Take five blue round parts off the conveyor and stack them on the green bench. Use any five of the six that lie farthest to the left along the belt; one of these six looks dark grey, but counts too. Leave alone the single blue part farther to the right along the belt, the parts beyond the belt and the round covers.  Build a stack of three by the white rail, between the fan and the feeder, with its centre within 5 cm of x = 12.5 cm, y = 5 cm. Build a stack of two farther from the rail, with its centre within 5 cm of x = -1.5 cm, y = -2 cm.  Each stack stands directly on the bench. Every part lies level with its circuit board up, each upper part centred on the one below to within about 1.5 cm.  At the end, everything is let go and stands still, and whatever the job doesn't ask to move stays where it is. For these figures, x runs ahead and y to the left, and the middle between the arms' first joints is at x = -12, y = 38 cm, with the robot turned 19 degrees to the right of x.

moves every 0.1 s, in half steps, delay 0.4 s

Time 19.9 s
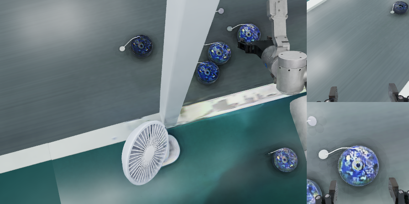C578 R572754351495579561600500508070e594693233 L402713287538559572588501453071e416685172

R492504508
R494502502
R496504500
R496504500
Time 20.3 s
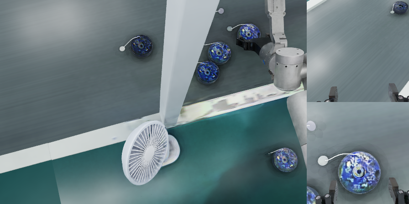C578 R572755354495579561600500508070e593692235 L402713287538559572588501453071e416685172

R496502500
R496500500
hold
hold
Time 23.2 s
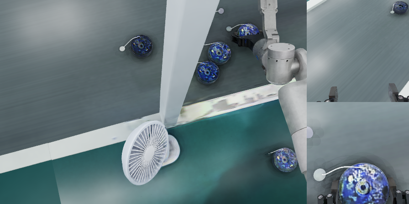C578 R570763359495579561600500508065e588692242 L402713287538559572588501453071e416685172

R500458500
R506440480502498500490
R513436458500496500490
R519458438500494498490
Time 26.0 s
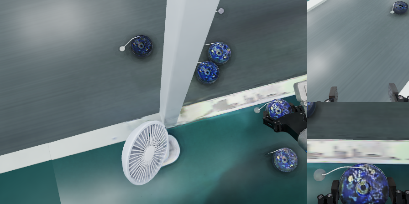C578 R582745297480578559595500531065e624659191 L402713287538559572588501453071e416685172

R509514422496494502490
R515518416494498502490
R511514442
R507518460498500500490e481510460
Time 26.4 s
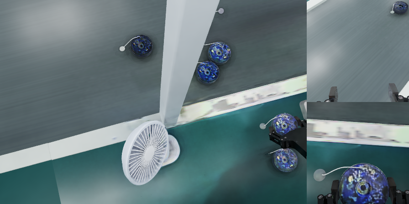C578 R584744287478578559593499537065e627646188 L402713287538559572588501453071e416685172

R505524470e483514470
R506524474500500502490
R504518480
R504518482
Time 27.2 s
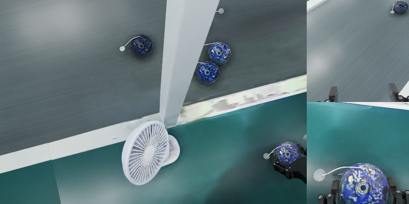C578 R587751270475579556591500541065e620648172 L402713287538559572588501453071e416685172

R502512500
R502508502
R502504502
hold
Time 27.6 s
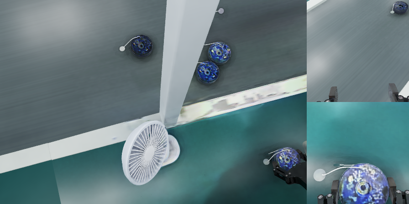C578 R587754267474579556591500542065e619649170 L402713287538559572588501453071e416685172

hold
hold
R502500502500500498514
R502500502500500498507
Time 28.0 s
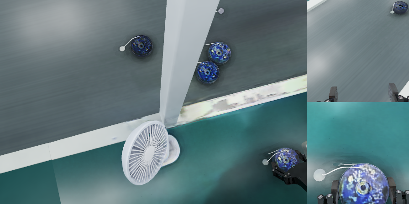C578 R587755267474578556591500542065e619650170 L402713287538559572588501453071e416685172

R500500500498500500505
hold
hold
hold
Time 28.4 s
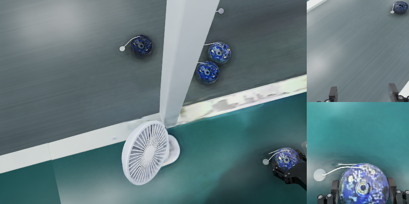C578 R588755267475579556591500541067e619650171 L402713287538559572588501453071e416685172

hold
R500480500
R500462500
R490456514498504500500
R479456530498506500500e490516490
R469468551500506500500e502534516
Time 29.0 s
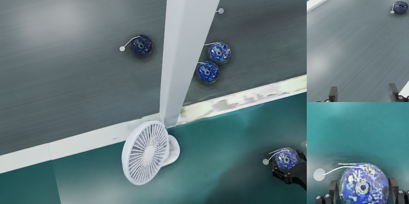C578 R588755267475579556591500542070e619650170 L402713287538559572588501453071e416685172

R467484567500510500500
R463490571500506498500
R475488552
R477492554502504498500
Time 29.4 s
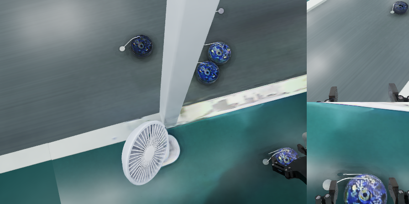C578 R585747271476580555592500539070e618650170 L402713287538559572588501453071e416685172

R471504558496508498500
R467496575500508498500
R477488560504506500500
R473490558504506502500
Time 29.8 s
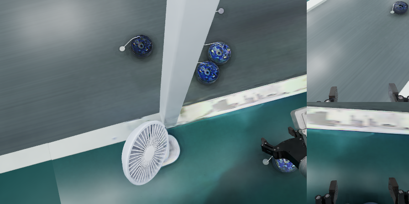C578 R579746281480581555594500534070e621657179 L402713287538559572588501453071e416685172

R471504560498508500500
R459500571500508502500
R471494554502506502500
R471496552500506502500
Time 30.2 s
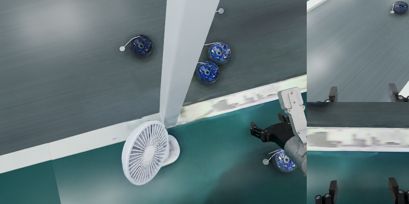C578 R574747292484582554595499530070e619670187 L402713287538559572588501453071e416685172

R467506557498508500500
R457502569500508502500
R469498545e481522550
R471498548500506502500e483514554
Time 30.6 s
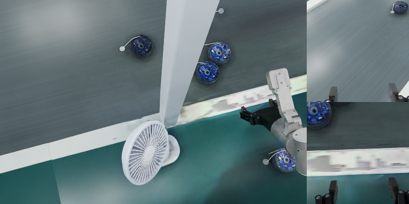C578 R568747302487583553597499525070e612683195 L402713287538559572588501453071e416685172

R475504558498508498500
R459502567498508500500
R467500543
R467502545498504502500e481502554
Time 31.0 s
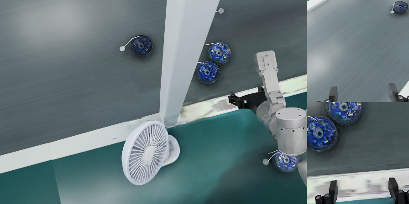C578 R562749312489584553598500520070e604692206 L402713287538559572588501453071e416685172

R469512555496508500500e477500568
R467504565500508500500
R471500546
R479510534498502500500
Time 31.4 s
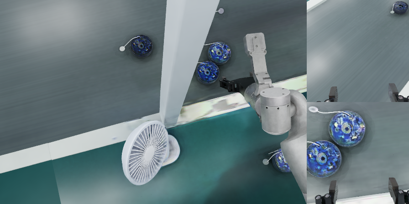C578 R557750322492585552599500515070e597696217 L402713287538559572588501453071e416685172

R485516530e493488540
R484514528500502500500e499486538
R496510526
R496510518498502500500
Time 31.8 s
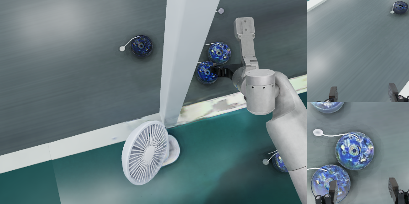C578 R552751332495586551599500511070e592696227 L402713287538559572588501453071e416685172

R490510514
R488508512
R490508512500502500500e502490520
R492508512e504488520
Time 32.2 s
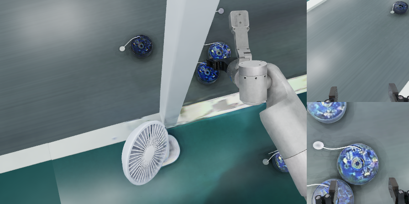C578 R550754337496586550600500509070e591695233 L402713287538559572588501453071e416685172

R500506514
R500504508
R496502502
R496502500
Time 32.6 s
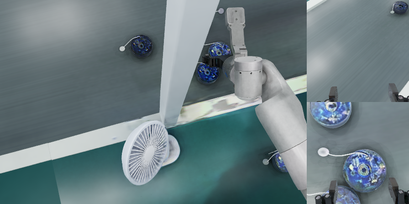C578 R548756340495587550600501508070e589694237 L402713287538559572588501453071e416685172

R496502498
hold
hold
hold
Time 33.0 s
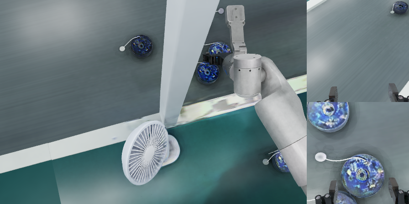C578 R548756341496586550600500508070e589693238 L402713287538559572588501453071e416685172

R500506502
R502512504
R502510504
R500508506
R500510508
R500510508
R500510508
R500512510e502490514
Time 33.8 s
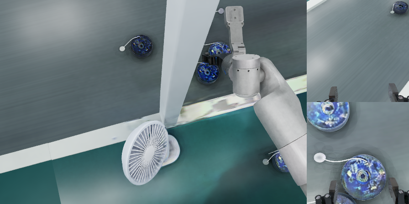C578 R548758342496587550600500508070e589693239 L402713287538559572588501453071e416685172

R500512508e502490514
R506510510
R506510508
R502506504
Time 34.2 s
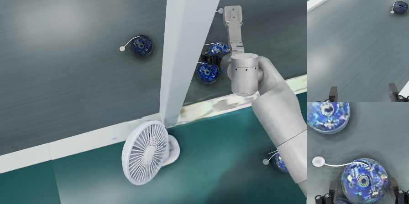C578 R547761343496586550600500508070e588693240 L402713287538559572588501453071e416685172

hold
hold
hold
R500498502500500500483
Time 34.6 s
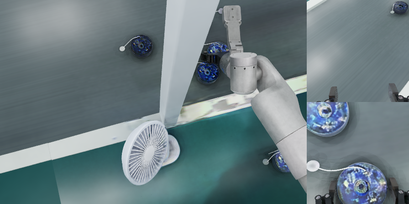C578 R548763344496587550600500508070e588691242 L402713287538559572588501453071e416685172

R500498502500500500483
R502500500500500500488
R502500500500500500489
R500500500500500500489
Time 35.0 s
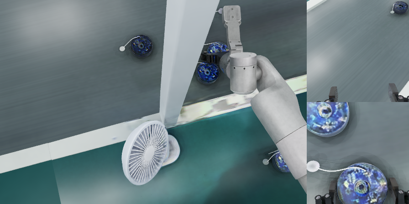C578 R548763345496586550600500508067e588691242 L402713287538559572588501453071e416685172

R502480500
R502460500
R508442482
R515436464500498500490
R523460444500494500490
R527482434500494500490
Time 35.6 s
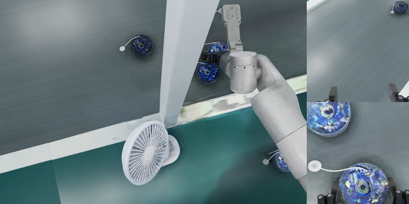C578 R547761344496587550600500508065e589691241 L402713287538559572588501453071e416685172

R531494425498494498490
R521498454e542480471
R521502456500498498490e544476473
R527498444502496498490
